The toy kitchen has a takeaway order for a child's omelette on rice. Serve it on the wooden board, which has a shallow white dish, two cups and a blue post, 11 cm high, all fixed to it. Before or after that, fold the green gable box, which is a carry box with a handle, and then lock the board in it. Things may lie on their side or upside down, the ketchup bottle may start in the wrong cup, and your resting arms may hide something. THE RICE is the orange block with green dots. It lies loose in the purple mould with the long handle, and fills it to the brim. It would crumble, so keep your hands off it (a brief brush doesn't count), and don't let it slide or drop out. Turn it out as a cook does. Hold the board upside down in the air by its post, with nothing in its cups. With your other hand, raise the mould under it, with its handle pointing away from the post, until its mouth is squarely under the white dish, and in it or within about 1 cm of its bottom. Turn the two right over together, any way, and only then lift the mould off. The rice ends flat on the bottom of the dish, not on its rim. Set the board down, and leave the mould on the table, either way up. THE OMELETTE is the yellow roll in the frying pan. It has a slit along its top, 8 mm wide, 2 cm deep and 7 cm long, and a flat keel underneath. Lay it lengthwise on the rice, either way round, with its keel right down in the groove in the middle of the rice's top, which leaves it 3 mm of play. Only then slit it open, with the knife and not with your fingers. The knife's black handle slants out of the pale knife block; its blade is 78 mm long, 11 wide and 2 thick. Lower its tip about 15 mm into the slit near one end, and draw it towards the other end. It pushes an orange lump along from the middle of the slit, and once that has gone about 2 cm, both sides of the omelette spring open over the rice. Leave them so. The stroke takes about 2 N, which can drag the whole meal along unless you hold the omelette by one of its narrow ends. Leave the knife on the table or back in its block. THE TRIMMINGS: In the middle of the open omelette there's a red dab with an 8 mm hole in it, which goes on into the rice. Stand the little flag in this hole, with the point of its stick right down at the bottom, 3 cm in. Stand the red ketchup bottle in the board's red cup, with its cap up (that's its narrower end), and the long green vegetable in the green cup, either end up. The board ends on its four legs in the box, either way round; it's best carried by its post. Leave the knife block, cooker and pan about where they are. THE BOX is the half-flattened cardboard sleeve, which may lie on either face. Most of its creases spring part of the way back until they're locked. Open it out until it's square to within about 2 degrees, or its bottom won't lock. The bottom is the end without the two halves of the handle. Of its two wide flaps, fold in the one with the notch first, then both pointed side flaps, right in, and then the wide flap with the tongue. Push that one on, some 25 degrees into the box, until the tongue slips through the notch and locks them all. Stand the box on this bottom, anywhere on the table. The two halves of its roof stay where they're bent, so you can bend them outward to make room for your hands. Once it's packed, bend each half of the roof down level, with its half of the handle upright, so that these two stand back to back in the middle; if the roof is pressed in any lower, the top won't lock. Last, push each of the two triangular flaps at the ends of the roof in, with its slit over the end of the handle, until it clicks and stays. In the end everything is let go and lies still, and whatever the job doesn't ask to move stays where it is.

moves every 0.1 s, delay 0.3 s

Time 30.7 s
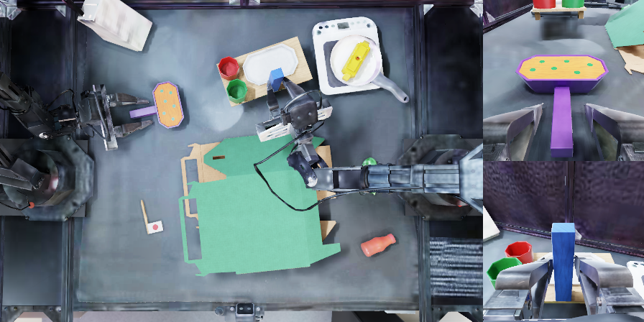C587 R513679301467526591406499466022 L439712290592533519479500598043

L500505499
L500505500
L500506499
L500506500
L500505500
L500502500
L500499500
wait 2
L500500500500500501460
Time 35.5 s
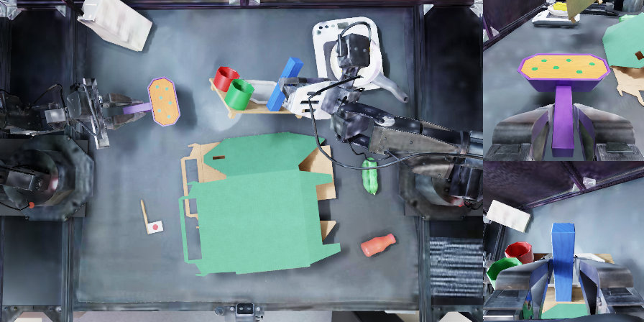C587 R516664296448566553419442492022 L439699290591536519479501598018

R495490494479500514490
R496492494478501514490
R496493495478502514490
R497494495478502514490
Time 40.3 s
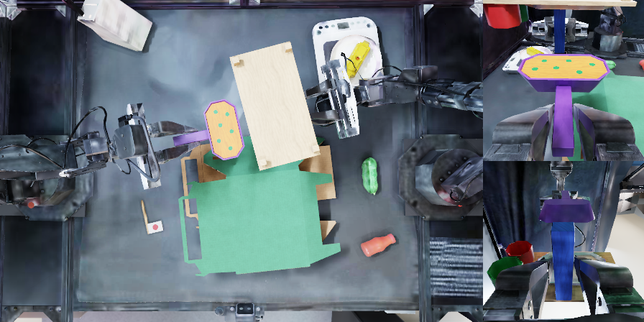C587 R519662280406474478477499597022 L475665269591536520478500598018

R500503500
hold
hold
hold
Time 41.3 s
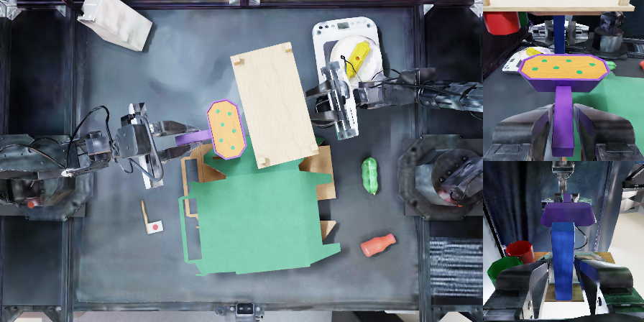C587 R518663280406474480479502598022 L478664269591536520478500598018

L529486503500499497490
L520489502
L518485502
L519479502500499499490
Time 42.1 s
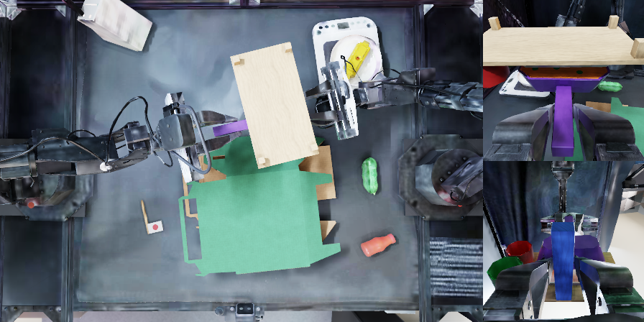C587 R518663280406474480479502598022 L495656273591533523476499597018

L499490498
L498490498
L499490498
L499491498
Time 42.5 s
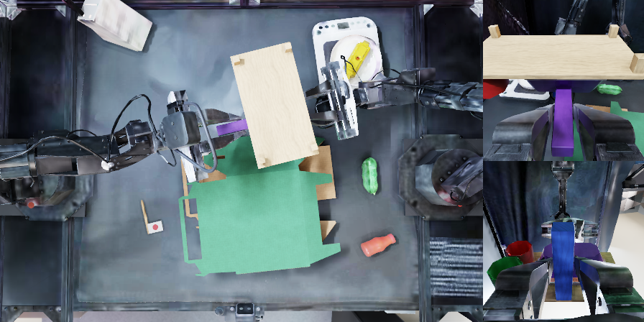C587 R518663280406474480479502598022 L496654273591535523475500597018

L499492498
L498491498
L499493498
L499496499
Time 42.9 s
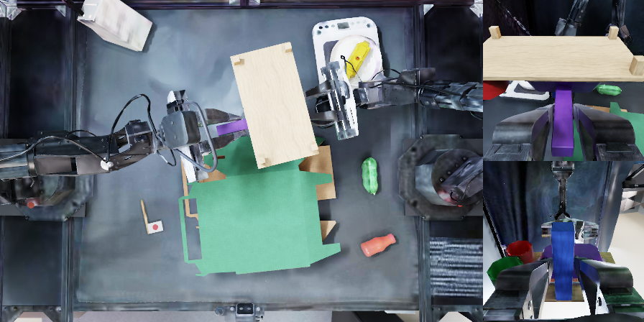C587 R518663280406474480479502598022 L496654273591535523475500597018

hold
hold
hold
hold
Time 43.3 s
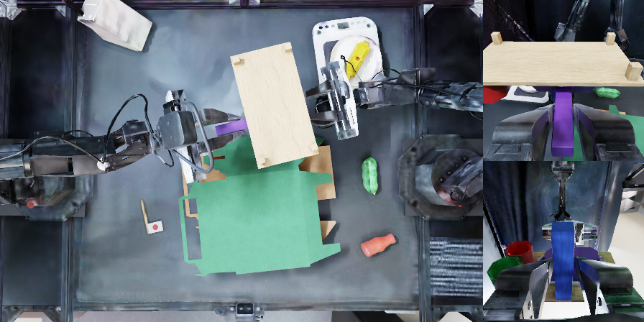C587 R518663280406474480479502598022 L496652272592533523476500597018

hold
R500499502504500500490 L500501501504500500490
R500498504508500500490 L500501501508500500490
R500496507514500500490 L500501502515499500490
R499495511519500499490 L500504504519498500490
R500493513523501499490 L500506506521498500490
R500492514524501499490 L499507507522498501490
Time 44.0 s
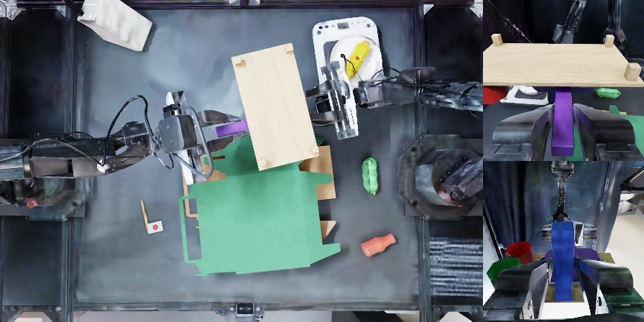C587 R518663280406475477478494597022 L496651272592531524477493597018

R500490514525501500490 L499506507524499501490
R500490513525500500490 L499507506524499501490
R500488512525500500490 L499507506524499501490
R499488511525501500490 L499507507525498501490
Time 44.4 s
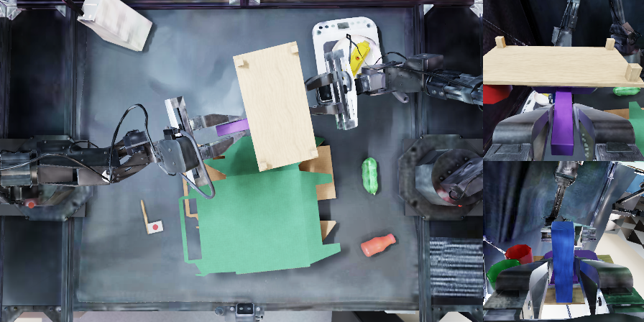C587 R518662283406482472478472594022 L496651272592524531476471593018

R499487511526501500490 L499507507524498501490
R499487510526501501490 L499506507524499501490
R499486510526500501490 L498506507524499501490
R499486508526500500490 L498506507524499500490
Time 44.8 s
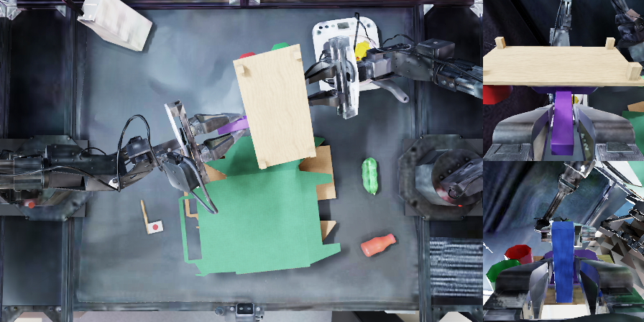C587 R519659287406491468478445581022 L496652274592514538476443579018

R499485508526501500490 L498506508524498500490
R499485507526501501490 L498506508524498500490
R499486506526501501490 L498505509524498501490
R499485506527501501490 L497505510524498501490
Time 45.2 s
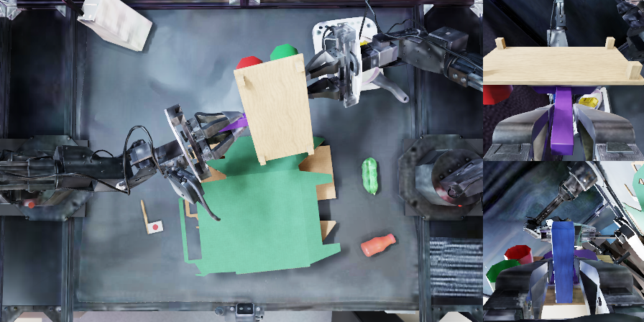C587 R519656289406499466478427565022 L496653275592504539477425562018

R499484506527501500490 L497505510523498500490
R499484504527501500490 L497505511523498500490
R499485504527501501490 L497504510523498500490
R499485503527501501490 L496503510523498500490
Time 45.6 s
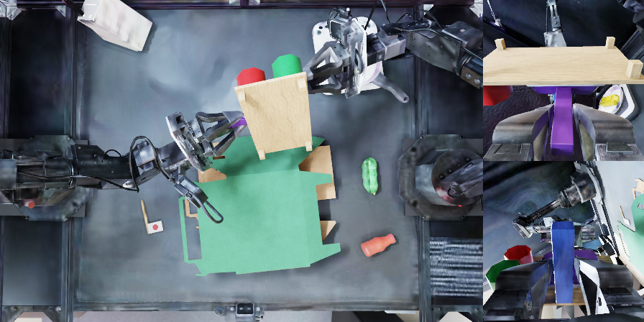C587 R519652290406508467478412542022 L497653275592493539477410538018

R498485501527500501490 L496504510523498500490
R498485500527500500490 L496503510522498500490
R498485500527500500490 L496502510522498499490
R498486498527500500490 L495503510522499499490
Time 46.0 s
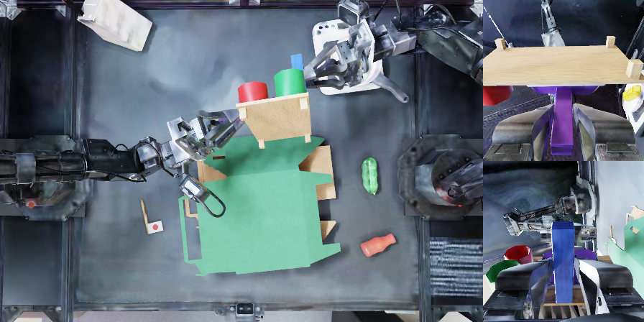C587 R519648290406517472479403512022 L497654277592481535478403507018

R497487497527500501490 L495503510522499500490
R497487498527500501490 L495502511522498500490
R498487498526500501490 L496502510522498500490
R498487497526501501490 L497502508522499500490
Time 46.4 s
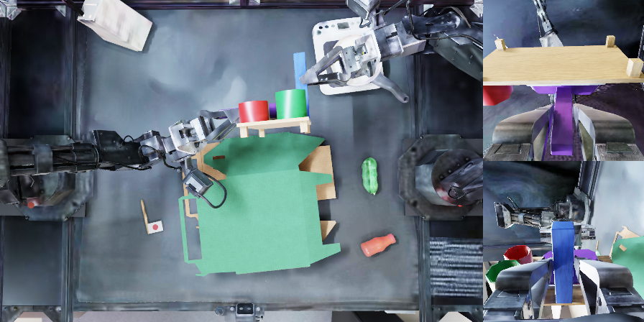C587 R519645289406524477479403487022 L497654279592473529478404482018

R498485497525501502490 L498503507522499500490
R499486497525501502490 L498504507522499500490
R499489496524501502490 L499504507522499500490
R499489496524502502490 L499505507521499501490
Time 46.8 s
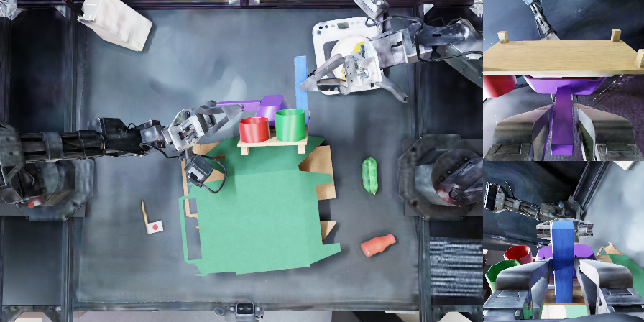C587 R519644288406530484479412458022 L496653281591466521478413455018

R499491495524502502490 L499504507521499501490
R499491495524502502490 L498505506521499502490
R499491495523502502490 L498504507521500501490
R499491495524502502490 L498504507521499501490
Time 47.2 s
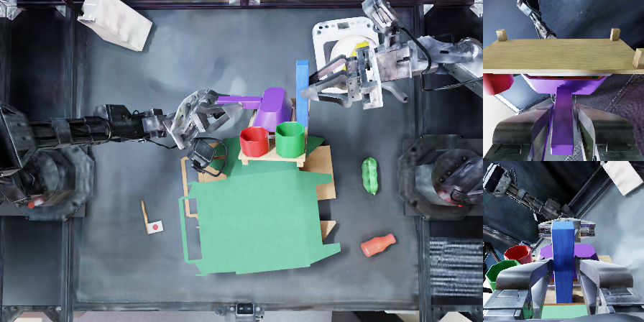C587 R519641285406533494480430432022 L497652282591461510478432430018

R499493496524502502490 L498505507522499501490
R499493495524502502490 L498504507522499501490
R499494495523502502490 L498504507521499502490
R499495495523502502490 L499504507521499501490
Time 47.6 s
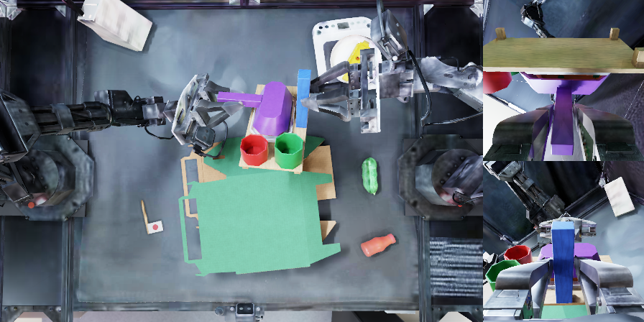C587 R519640282406533503481452414022 L497652283591460498478455414018

R499495498515502502490 L499505505513499502490
R499495498514502502490 L499505506513499502490
R499496499517502502490 L499505506516498502490
R499496498513502502490 L498503507513498501490
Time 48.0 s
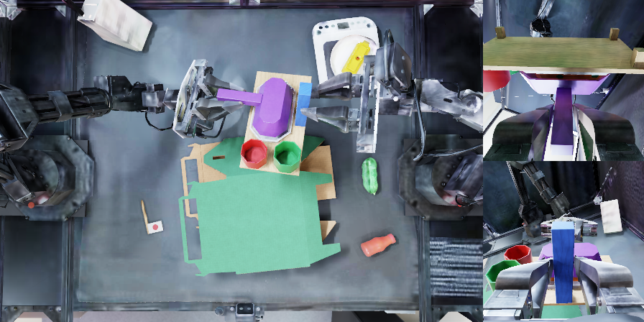C587 R519641279405531511481476405022 L497651284592462488478477405018

R499496499511502502490 L498502507510498501490
R499495500511502502490 L498501506511499500490
R499496501508502501490 L498501505508499500490
R499495501503502502490 L498501505503498500490
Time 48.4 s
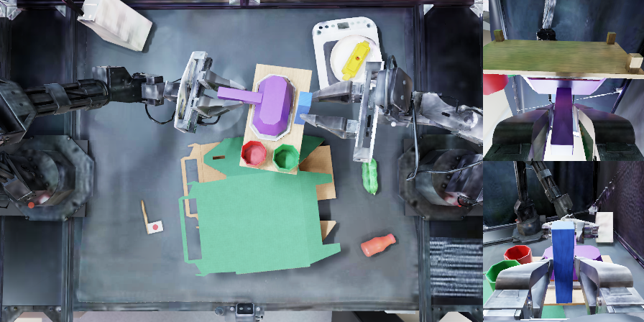C587 R519641278405528515482491402022 L497652285592465482478492403018

R499495503 L498502505
R499495503 L498501504
R500495503 L498501504
R500495503 L498502504
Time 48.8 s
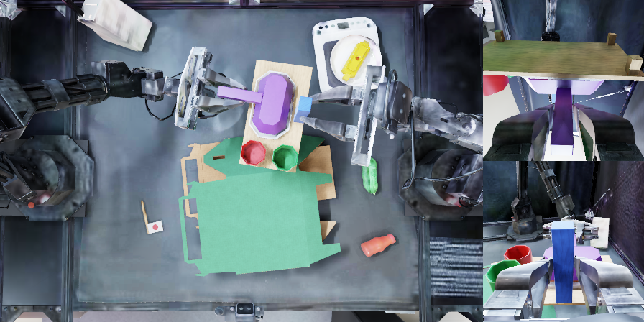C587 R519641277405527518482499402022 L497652285592466479478500403018

R499497502 L498502503
R499496501 L498502503
R499497500 L498502502
R499496500
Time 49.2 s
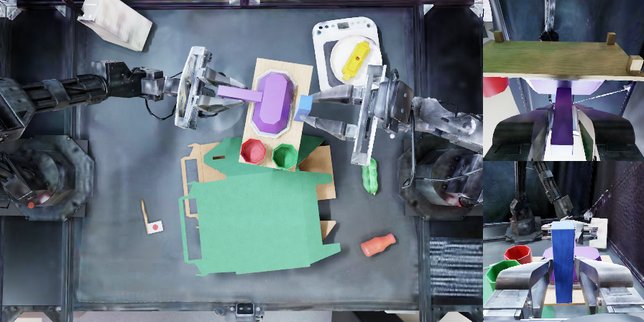C587 R519641278405526519480499402022 L497651286592466480479500402018

R499497500
R499497500
R499497501
R499497500
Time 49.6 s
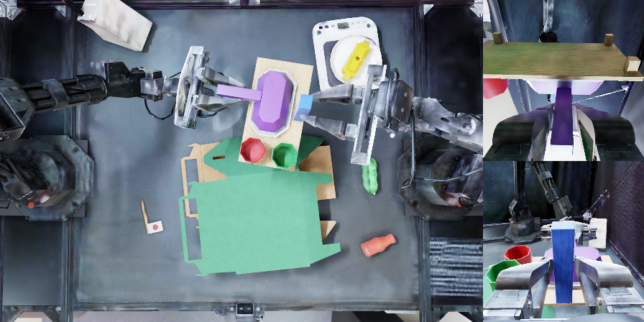C587 R519641278405526519480499402022 L496652286592466481479500402018

R499498501
hold
hold
hold
hold
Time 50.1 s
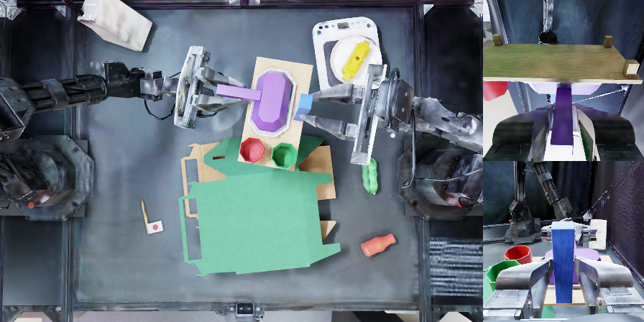C587 R519640278405525519480499402022 L496652286592466481479500402018

L500489500
L499478500
L498468499
L498461499
L493464501492501500490
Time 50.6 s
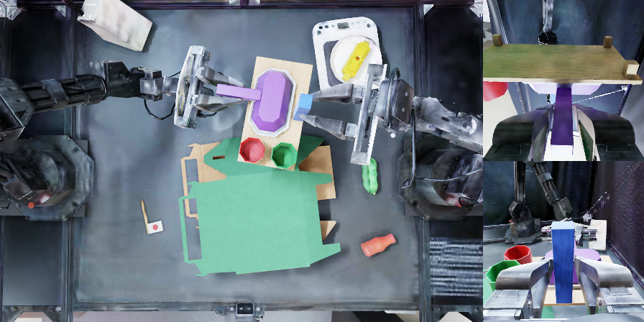C587 R519640278405525519480499402022 L496650286592467481480499402018

L487465503485501499490
L483476504480500499490
L481487504478499499490
R494509504499508498490 L481496505477499499490
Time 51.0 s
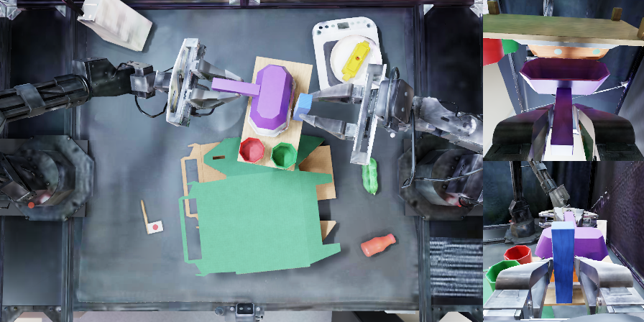C587 R519640278405525519480499402022 L494639286592465483479491403018

R488517507498516496490 L482500503476500499490
R484521506498520495490 L482502502476501498490
R484522507497522495490 L482503502476501498490
R486522508497522495490 L482505500476501498490
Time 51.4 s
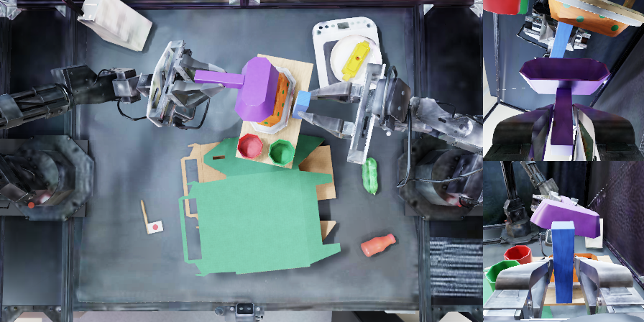C587 R518642280407527524474499403022 L488636288592462493480468407018

R488520509498523496490 L483507500476501499490
R489518508498523497490 L483508500476502499490
R490517507499522498490 L483508501476502499490
R490515506500522499490 L483510501476501499490
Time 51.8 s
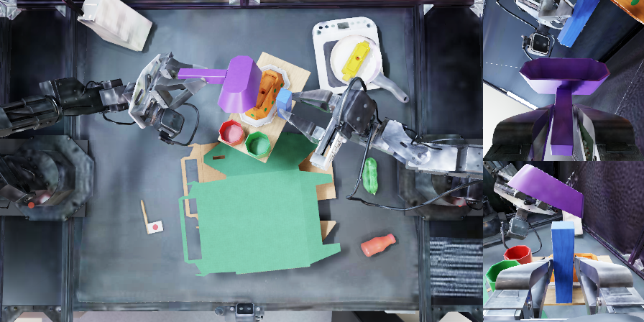C587 R512650282418534546450497414022 L481638290591460506480444420018

R490514506501522500490 L483511501476501499490
R491513505502522501490 L484514500475502499490
R492513505502522501490 L484514501475501499490
R492512505504522502490 L484516501475501500490
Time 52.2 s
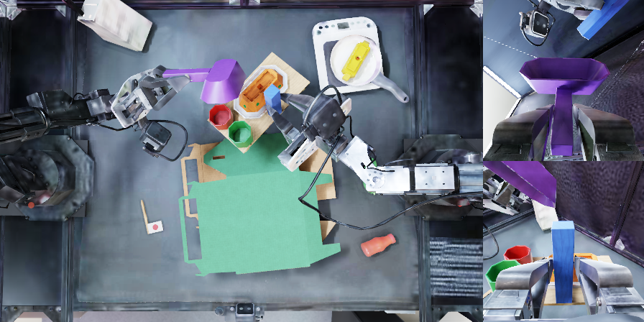C587 R508659285438538568425497434022 L474641291590461518478422441018

R493511504505522502490 L484517500475502500490
R493511504506522503490 L484517501475502500490
R494510504507522503490 L484518501476502500490
R493510504508521503490 L484518502476501500490
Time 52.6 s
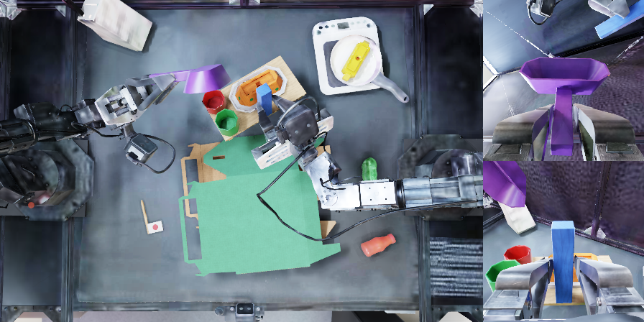C587 R505665287456538582411497454022 L468644292590466528477410463018

R494510504508521502490 L484520502475501500490
R494511504509521502490 L484520503475501500490
R494512503510521502490 L483522504475501501490
R496519503510519502490 L482522504475500501490
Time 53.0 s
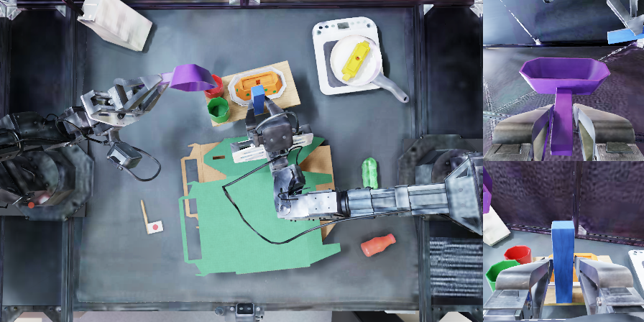C587 R503671289480532593402498480022 L462649292590473535475404490018

R497525504509518502490 L483522504475500501490
R498527503506511501490 L484523503475501501490
R501526504504506501490 L484524503475501501490
R501515504503502502490 L483524503476501501490
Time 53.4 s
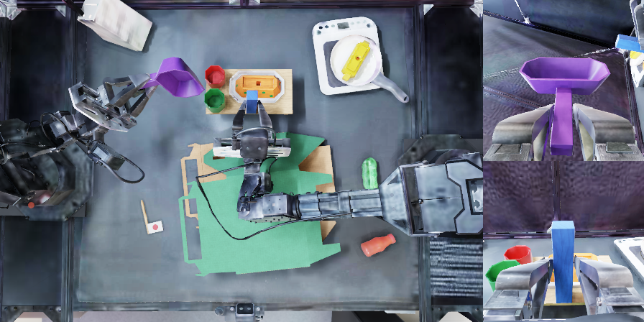C587 R500682289506523597400498507022 L455655293589484542473406522018

R501505504503500502490 L484525502476501501490
R500498503503500502490 L483526503476501501490
R501498504 L484527502475501502490
R501497503 L483528503475501502490
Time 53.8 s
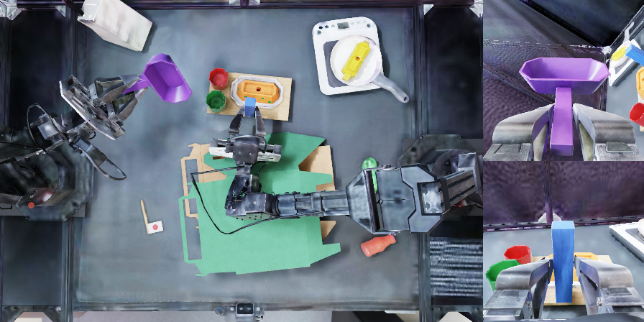C587 R500691289511521597401499512022 L449660294589494545472415545018

R501497504 L483528502476501502490
R502497504501500501529 L483529503476501502490
R502498503501500501529 L483529502476501501490
R502497503501499501524 L483531501475501501490
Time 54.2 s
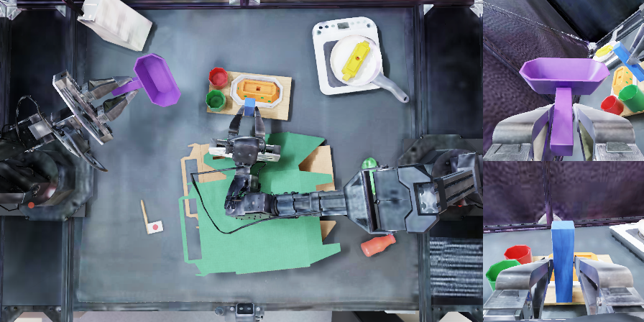C587 R500692289511519597401498512022 L442669295589508544471434570018

R502493504502500502506 L482532501474501501490
R502493503 L483533501474502501490
R502493502 L483532502474501500490
R502494501 L483534503475501500490
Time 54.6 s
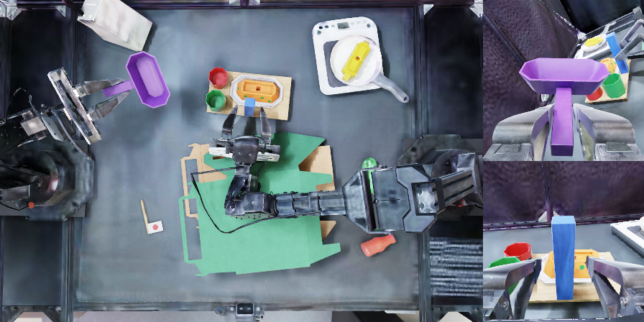C587 R500693289511520597401497512049 L436676296589517541471453583018

R501494500 L484533503477501500490
R500496500 L488525502483501499490
L493522500487501499490
L496521500490501499490
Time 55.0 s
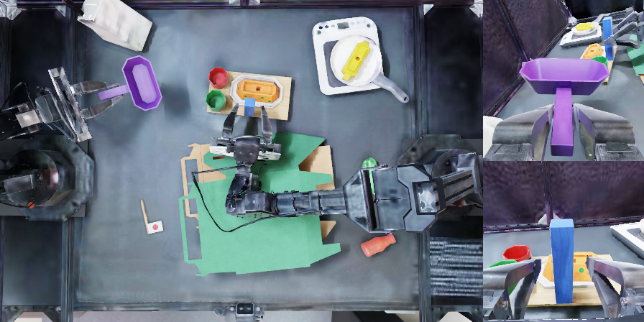C587 R500692290511519598401497512050 L430686297589529535471478593018

L497519500492501500490
L497517500494500500490
L497514500495500500490
L497513499495500499490
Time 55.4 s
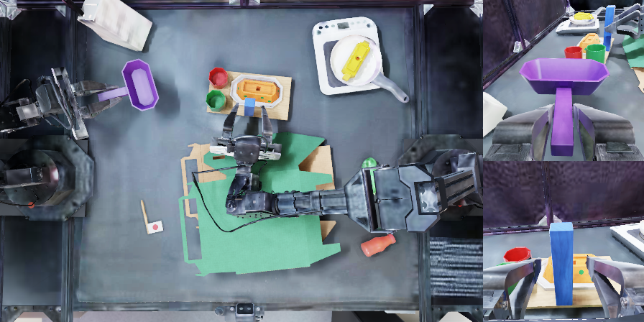C587 R500692290511519598401497512050 L427693297590532530471492595018

L498511500495500499490
L498511499496501499490
L499511498496501500490
L499509498496501500490
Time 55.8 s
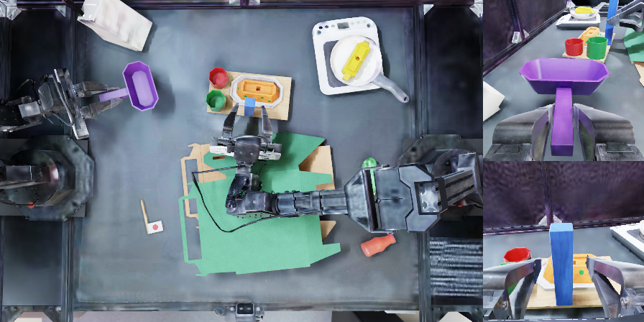C587 R500692290511519598401497512050 L426698298590533529470497595018

L500506498
L500504498
L500503497
L500504497
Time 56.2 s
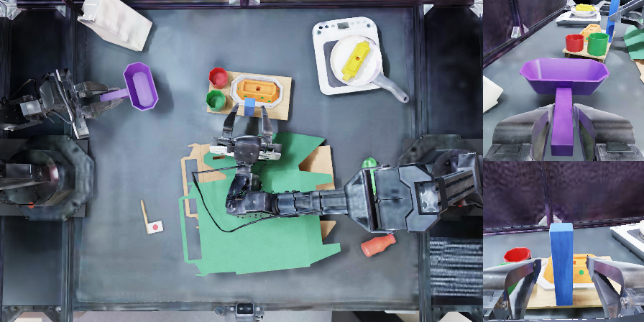C587 R500692290511519598401497512050 L426700298590534528470499596018

L500503497
L500503498
L501502498
hold
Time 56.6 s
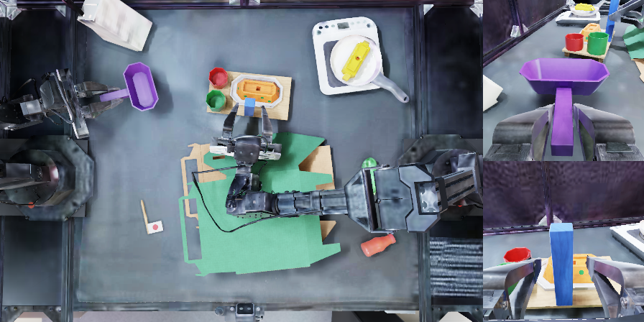C587 R500692290511519598401497512050 L426700298590534528471499596018

L500508500
L500514500
L500515500
L500513501
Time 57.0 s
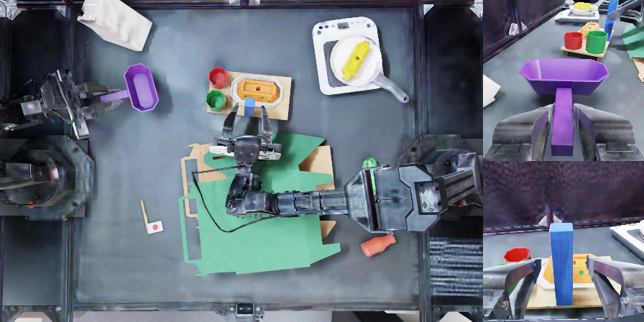C587 R500692290511519598401497512050 L426701297590535527471501596018

L500510501
L500507501
L501506500
L501506500
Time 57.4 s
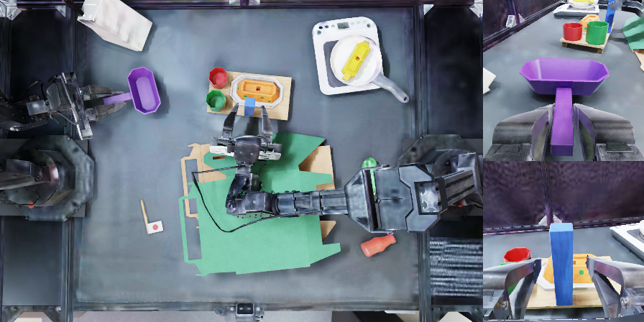C587 R500692290511519598401497512050 L426706297590535526472501596018

L500505500
L501503499
L501503499
hold
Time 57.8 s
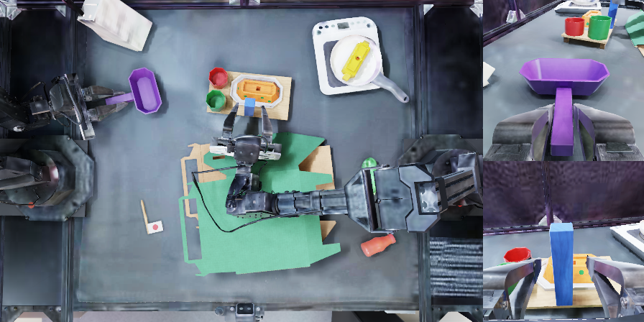C587 R500692290511519598401497512050 L425709297590535527471501596018

L501501499
L500500500501500500524
L500500499501500500524
L500500499501500500519
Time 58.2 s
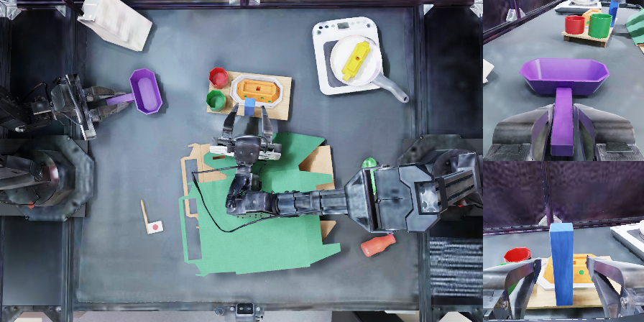C587 R500692290511519598401497512050 L426710298590534527471501596018

hold
hold
hold
hold
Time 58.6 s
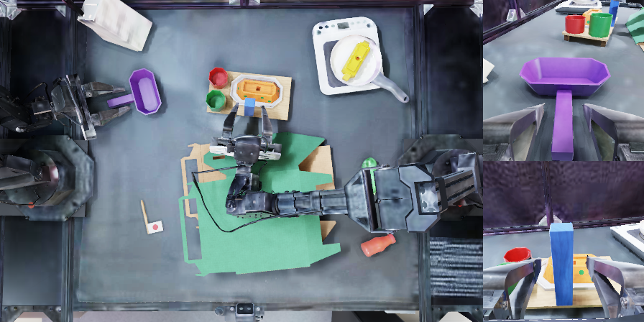C587 R500692290511519598401497512050 L426710298590534527471500596040

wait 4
R499491487
R498482475
R499472472499493502500
R501466474498486505500
R508472487496481506500
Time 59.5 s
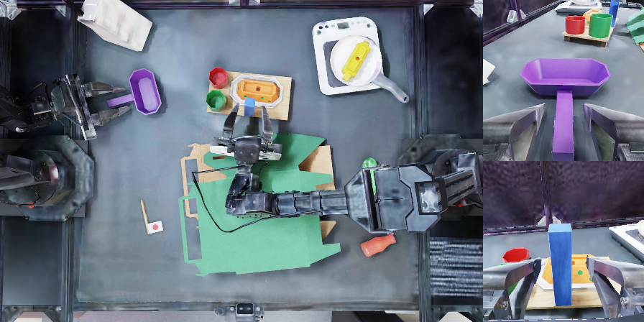C587 R501690288512518598401497513050 L426710298590534527471500596040

R513481498495479507500
R516488505494479507500
R517492507493479507500
R519495509491481508500
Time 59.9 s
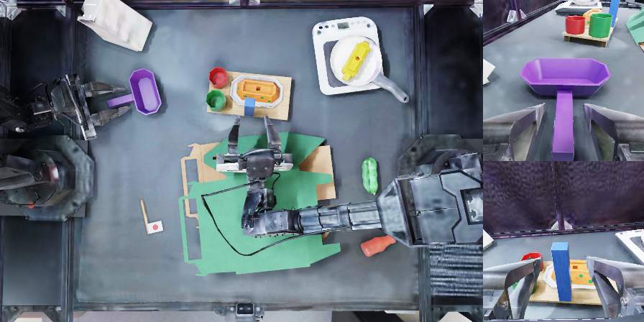C587 R502679282491523597401489494050 L426710298590534527471500596040

R520497513489483508500
R521499514488484509500
R521500514487485509500
R522502515486487510500
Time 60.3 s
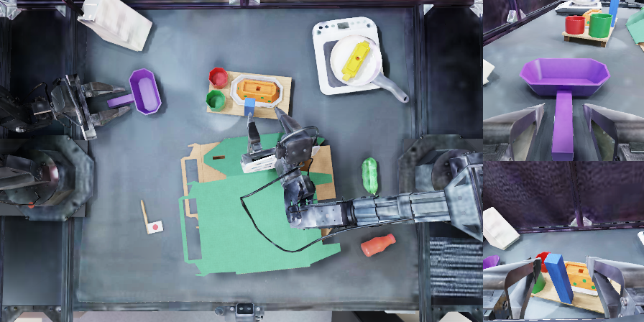C587 R508675285466531589407474473050 L426710298590534527471500596040

R523504515486489510500
R525506516485491509500
R526507517484492509500
R527508519482493509500
